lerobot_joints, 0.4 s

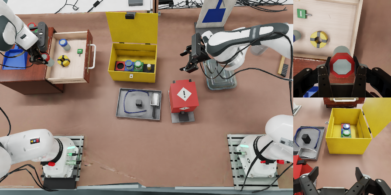R joints -41 31 76 -138 44 170 -102, 455 -149 171, 7 70 -71, 99 -10 0, 88. L joints 13 -25 -13 -140 -3 116 84, 417 523 322, 1 2 -100, -99 -13 -1, 46. Camera -39 5 1038, 32 4 -95, -1 -100 -5
{"right_j1.pos": -41.0, "right_j2.pos": 30.6, "right_j3.pos": 75.9, "right_j4.pos": -138.4, "right_j5.pos": 44.1, "right_j6.pos": 170.2, "right_j7.pos": -101.6, "right_grip.pos": 100, "left_j1.pos": 13.4, "left_j2.pos": -25.0, "left_j3.pos": -12.9, "left_j4.pos": -139.8, "left_j5.pos": -2.9, "left_j6.pos": 115.6, "left_j7.pos": 84.5, "left_grip.pos": 52}

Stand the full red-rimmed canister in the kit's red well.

{"right_j1.pos": -41.0, "right_j2.pos": 30.6, "right_j3.pos": 75.9, "right_j4.pos": -138.4, "right_j5.pos": 44.1, "right_j6.pos": 170.2, "right_j7.pos": -101.5, "right_grip.pos": 99, "left_j1.pos": 9.7, "left_j2.pos": -20.1, "left_j3.pos": -16.9, "left_j4.pos": -135.6, "left_j5.pos": -5.0, "left_j6.pos": 115.8, "left_j7.pos": 81.7, "left_grip.pos": 7}
